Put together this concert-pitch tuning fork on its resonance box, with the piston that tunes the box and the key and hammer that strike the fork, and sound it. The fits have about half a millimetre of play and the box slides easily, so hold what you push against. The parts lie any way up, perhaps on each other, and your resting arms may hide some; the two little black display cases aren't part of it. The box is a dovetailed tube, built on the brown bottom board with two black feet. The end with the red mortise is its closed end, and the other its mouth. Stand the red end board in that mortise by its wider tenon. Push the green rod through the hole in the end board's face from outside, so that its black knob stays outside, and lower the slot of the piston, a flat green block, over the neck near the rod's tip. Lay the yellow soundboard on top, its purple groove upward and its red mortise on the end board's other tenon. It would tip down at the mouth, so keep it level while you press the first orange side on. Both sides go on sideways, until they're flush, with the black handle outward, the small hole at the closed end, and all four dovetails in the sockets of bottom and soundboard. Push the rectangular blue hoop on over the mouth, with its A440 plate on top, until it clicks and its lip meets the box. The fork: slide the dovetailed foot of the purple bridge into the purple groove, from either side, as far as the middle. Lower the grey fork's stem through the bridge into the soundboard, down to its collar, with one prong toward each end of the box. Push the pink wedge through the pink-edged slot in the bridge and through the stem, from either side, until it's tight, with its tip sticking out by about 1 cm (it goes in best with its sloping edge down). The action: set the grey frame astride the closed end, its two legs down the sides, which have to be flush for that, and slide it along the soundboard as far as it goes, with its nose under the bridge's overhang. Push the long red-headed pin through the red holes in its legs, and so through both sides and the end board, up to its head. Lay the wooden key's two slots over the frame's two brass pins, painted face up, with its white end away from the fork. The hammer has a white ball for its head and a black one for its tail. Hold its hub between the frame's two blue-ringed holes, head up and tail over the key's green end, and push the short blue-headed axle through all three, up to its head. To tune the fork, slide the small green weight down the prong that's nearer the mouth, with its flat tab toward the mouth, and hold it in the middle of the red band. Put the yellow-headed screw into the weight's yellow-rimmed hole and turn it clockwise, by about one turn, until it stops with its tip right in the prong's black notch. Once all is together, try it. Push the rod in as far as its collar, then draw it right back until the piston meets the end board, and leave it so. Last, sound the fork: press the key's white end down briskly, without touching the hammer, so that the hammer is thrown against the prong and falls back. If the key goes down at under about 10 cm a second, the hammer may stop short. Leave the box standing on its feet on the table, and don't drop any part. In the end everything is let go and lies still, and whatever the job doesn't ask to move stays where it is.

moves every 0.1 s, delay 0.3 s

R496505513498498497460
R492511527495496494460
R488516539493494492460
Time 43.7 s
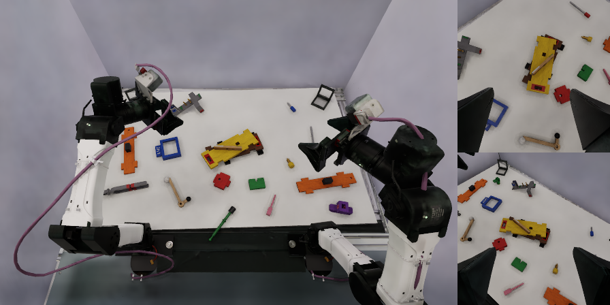C559 R550625340441518579578488561094 L458653380571537560567490426093

R485520546492493490480
R485519544494493490484
R485514537497493490494
R485511531499492490500
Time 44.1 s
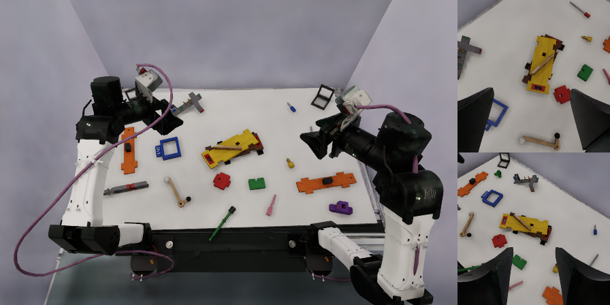C559 R548629348439526575576489565048 L458653380571537560567490426093

R484511531500492490500
R484514530500492490500
R484518529499492490500
R483519528499492490500
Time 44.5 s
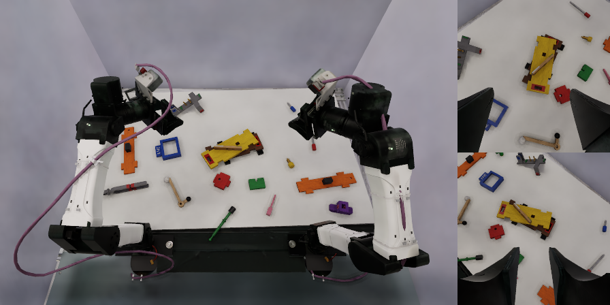C559 R542638362437540566569491572037 L458653380571537560567490426093

R482519528499492491500
R481520526500491491500
R481521525500491491500
R480522525500490491500
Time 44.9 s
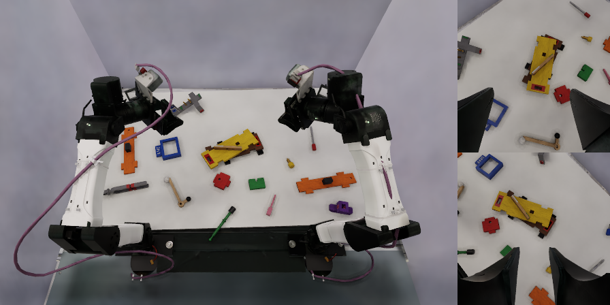C559 R537647372436550558562489577037 L458653380571537560567490426093

R479522524500490492500
R479524523500490492500
R479525521500490492500
R478525519500490492500
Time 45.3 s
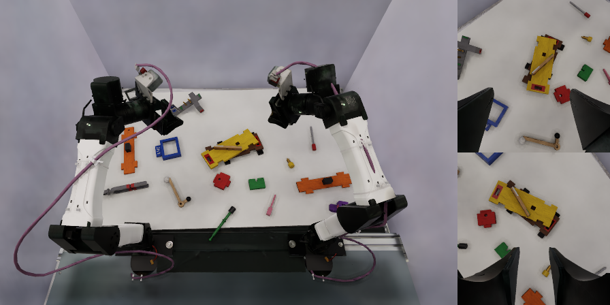C559 R530659382436561547553490584037 L458653380571537560567490426093

R478525519501490492500
R478527518500489493500
R478528516500489493500
R478529516500489493500
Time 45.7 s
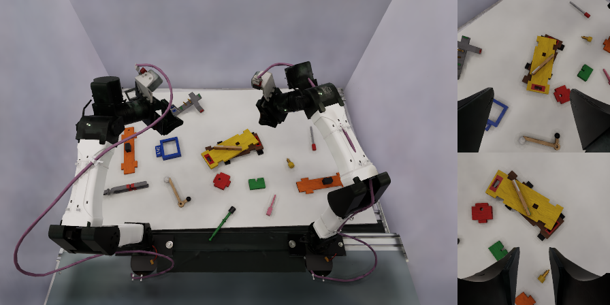C559 R525669387438568539545491589037 L458653380571537560567490426093

R477529513500489493500
R477530512500489493500
R478531510500489494500
R479532510500489494500
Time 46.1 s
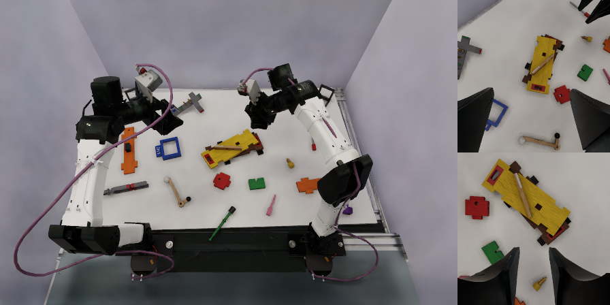C559 R519682391440575528535493593037 L458653380571537560567490426093

R479533508500488494500
R479533508500488494500
R479530507500488495500
R484519506501491497500
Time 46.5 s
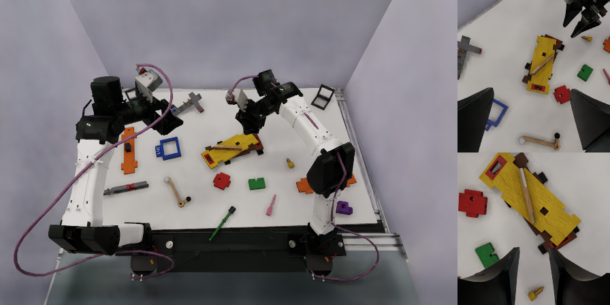C559 R513695393443580518525497597037 L458653380571537560567490426093

R486515504502492498500
R489511503502493498500
R489510502502494498500
R489512502501494498500
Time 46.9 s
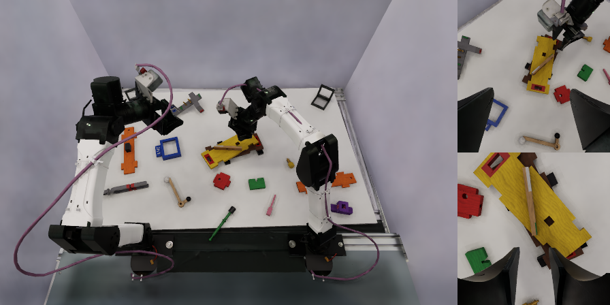C559 R508708395447585508515500599037 L458653380571537560567490426093

R490510502501495498500
R491506503502495499500
R491503503502496500500
R491502503502496500500
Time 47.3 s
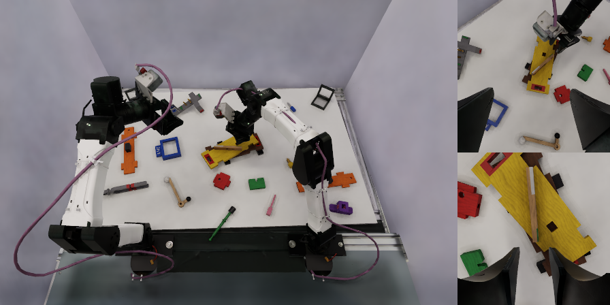C559 R506713394449586505511501599037 L458653380571537560567490426093

R491502503502496500500
R491502502502496500500
R493500502502497500500
R494497502502497500500
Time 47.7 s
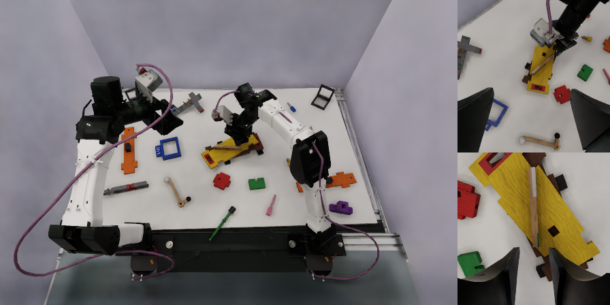C559 R505715394450587503509502600037 L458653380571537560567490426093

R495496503502498501500
R495495502
R495496501
R495495501
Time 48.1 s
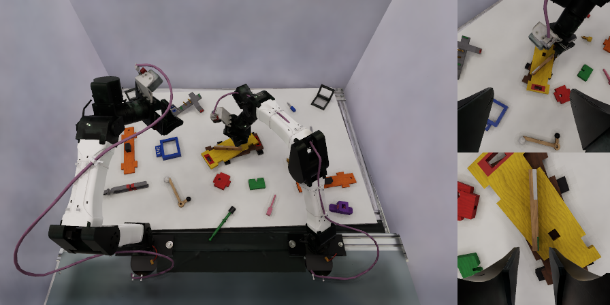C559 R505717394451587502507502600037 L458653380571537560567490426093

R496495501
R497496501
hold
hold
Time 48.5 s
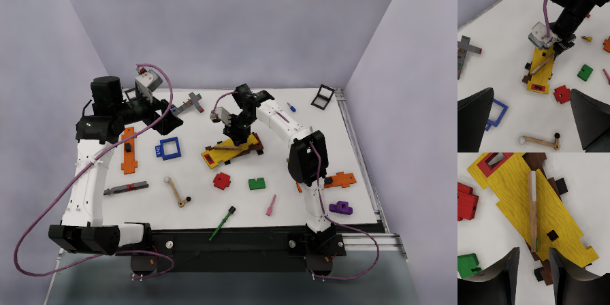C559 R504716395450587503506500600037 L458653380571537560567490426093

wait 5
R496512498
R492521497
R491523497
R491528496
R492526499
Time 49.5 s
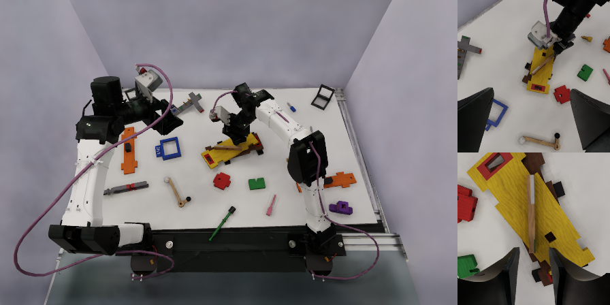C559 R503716395450586503505499600037 L458653380571537560567490426093

R494524500499501500500
R494522501
R496518500
R497517499
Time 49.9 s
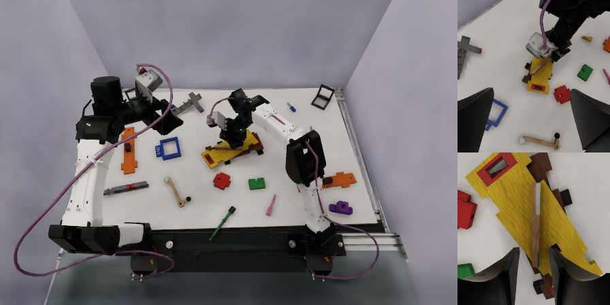C559 R500722394450587502503500600037 L458653380571537560567490426093

R498516498
R498515498
R498517498
R498517498
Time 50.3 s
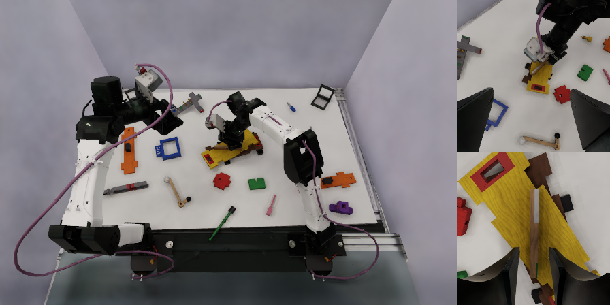C559 R499725394450586502502499600037 L458653380571537560567490426093

R498516498499503500500
R500514498499503500500
R501511498499503500500
R501507499
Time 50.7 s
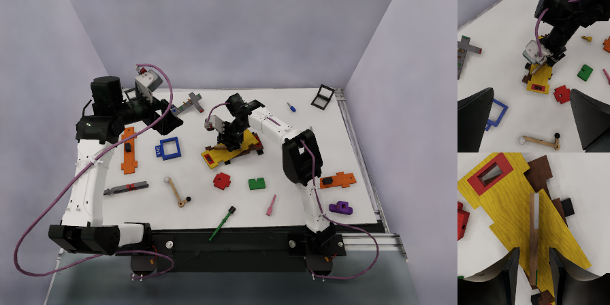C559 R498728394449586502502499600037 L458653380571537560567490426093

R501506499
R501506499
R502506498
R502505498
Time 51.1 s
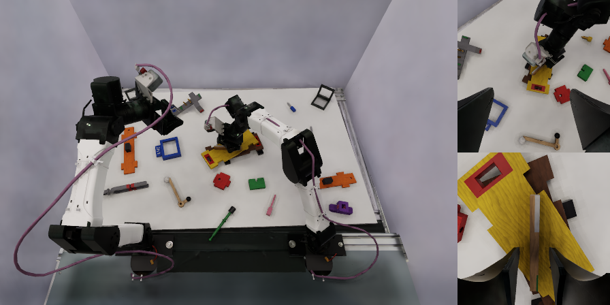C559 R497729394449586502502499600037 L458653380571537560567490426093

R501503499
hold
R500498501
R501498501
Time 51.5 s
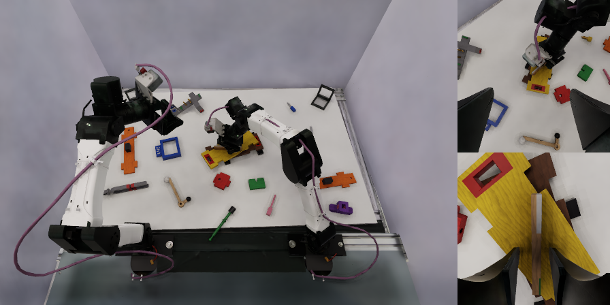C559 R498731394450586501504501600037 L458653380571537560567490426093

R501498500
R501498500
R501498500
R501498500
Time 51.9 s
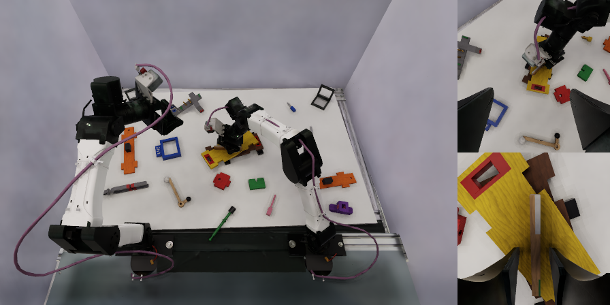C559 R498731394449586502505501600037 L458653380571537560567490426093

R501498500
R501498500
R501498500500499499464
R501498500500499499464
R500498499500499500476
R500498499500500500492
R500498500500500500491
R500498500500500500491
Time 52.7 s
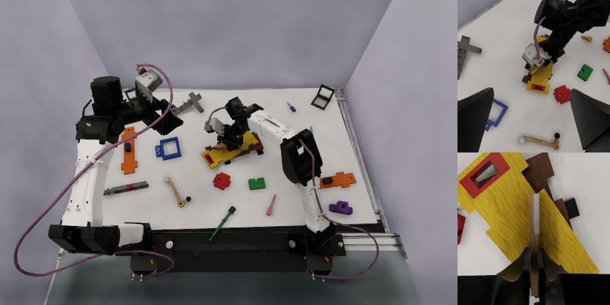C559 R498731394450586502505500600010 L458653380571537560567490426093

R500489500
R500480500
R499472500
R498466502
R499474501
R499482500
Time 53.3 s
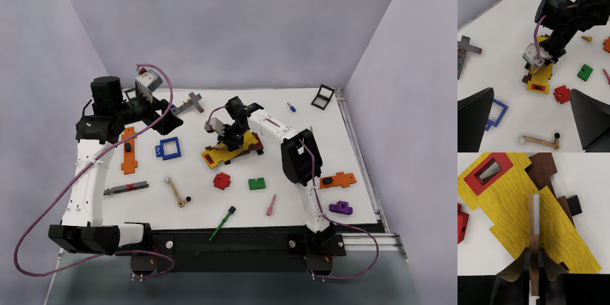C559 R498730394451587501505501600010 L458653380571537560567490426093

R500490499
R499492500
R498492502
R497491502
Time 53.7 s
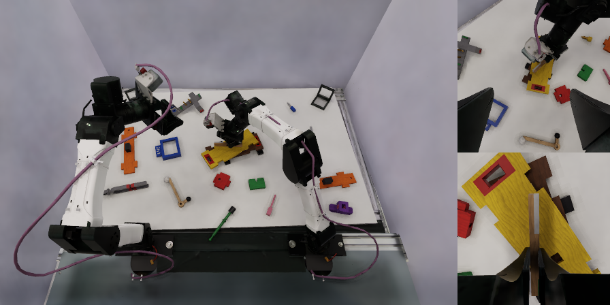C559 R498724394451587501505501600010 L458653380571537560567490426093

R497491503
R497492503
R498493502
R499496501
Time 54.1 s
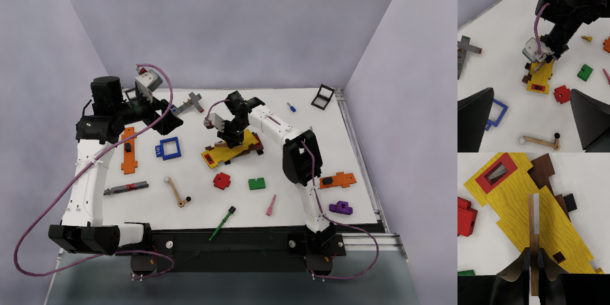C559 R498724393451587501505502600010 L458653380571537560567490426093

hold
hold
R499502500
R499502500
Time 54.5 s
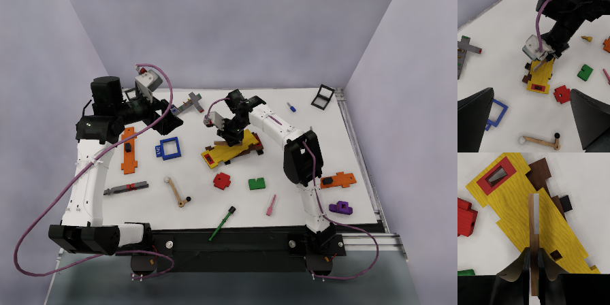C559 R498722394450587502505500600010 L458653380571537560567490426093

R499502500
R499502500
R499502500
R499502500
R499502500
R499502500
R509500496498507498491
R519497492497514496491
R528495488496521494491
R535492486496526493491
R537491489497528493491
R537494489498530493491
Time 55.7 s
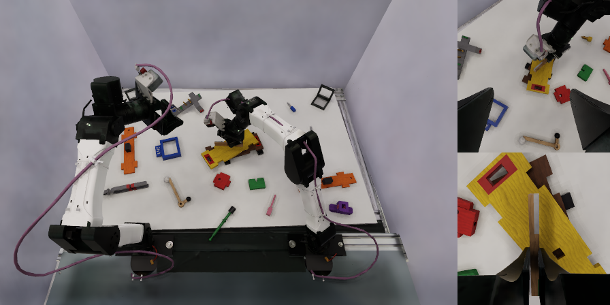C559 R500722392451587503509502600010 L458653380571537560567490426093

R539499489498531493491
R541501489498532493491
R541502490498533493491
R541501491499533494491
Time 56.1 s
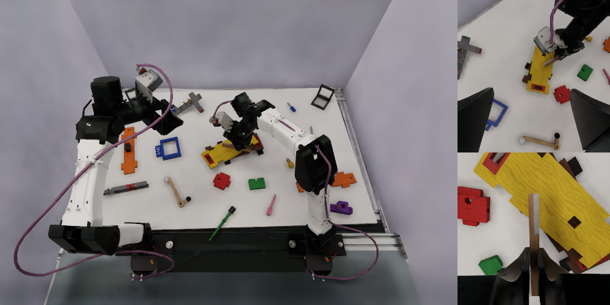C559 R507718386457590510530504595010 L458653380571537560567490426093

R540503490499533494491
R541505488500533495491
R540506488501533495491
R540507488501533495491
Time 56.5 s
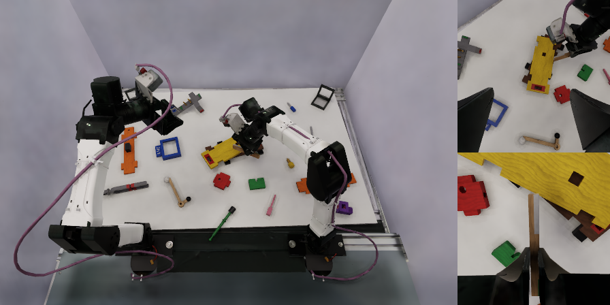C559 R517717381465592518554504584010 L458653380571537560567490426093

R539507489502533496491
R539509489502533496491
R539511488503534496491
R539512487503534497491
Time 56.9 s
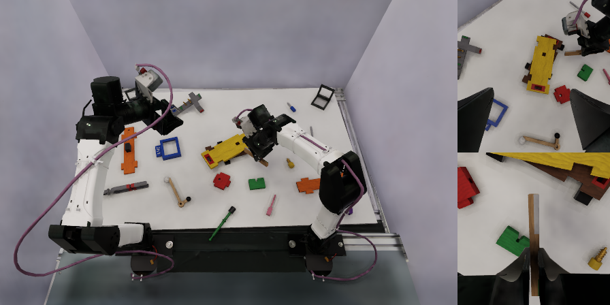C559 R526717375474593525574502568010 L458653380571537560567490426093

R538513488504534497491
R539513488505534497491
R538514489505534497491
R538516488506533497491
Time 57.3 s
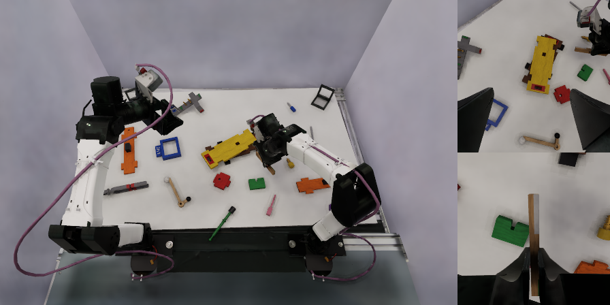C559 R535718368483593532589501546010 L458653380571537560567490426093

R538517489506533498491
R538518488507533498491
R538519489508533498491
R536519491508532498491
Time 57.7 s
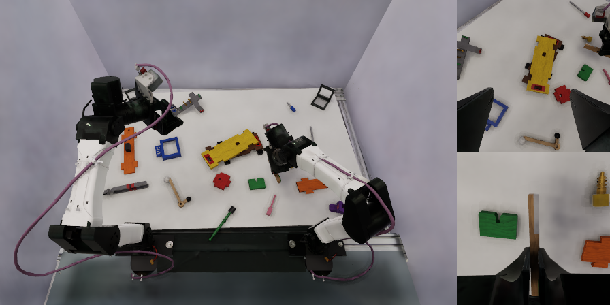C559 R544721361493592539598500519010 L458653380571537560567490426093

R530516495506526497491
R524517500505521497491
R519519502504516497491
R518522502503513496491
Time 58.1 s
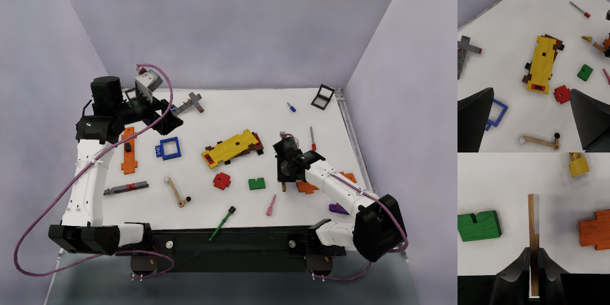C559 R551725356501590544600501497010 L458653380571537560567490426093

R517520501502511496491
R516516503503510496491
R515515503503509496491
R516516502502509496491
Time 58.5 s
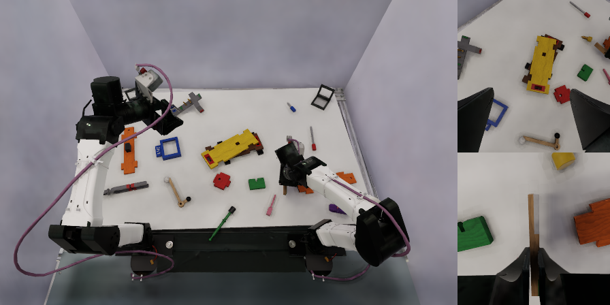C559 R553729355505589546599502486010 L458653380571537560567490426093

R516516502502508495491
R516514502502508495491
R515511502502507495491
R515509502501507495491
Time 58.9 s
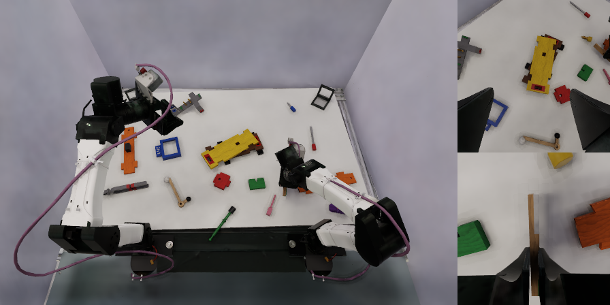C559 R554732355505588547599503483010 L458653380571537560567490426093

R514508501501506495491
R514508501501506495491
R515508501500506495491
R513507500500505495491
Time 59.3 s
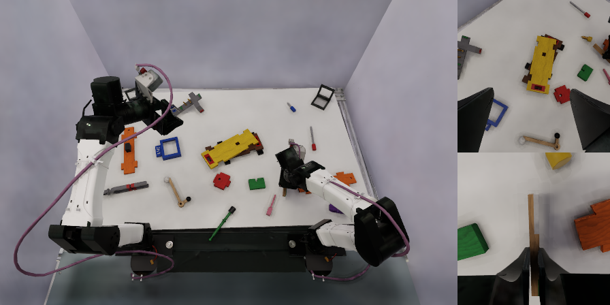C559 R554733355506588548598503482010 L458653380571537560567490426093

R509505500500504496491
R504504500500502498491
R502503499
hold
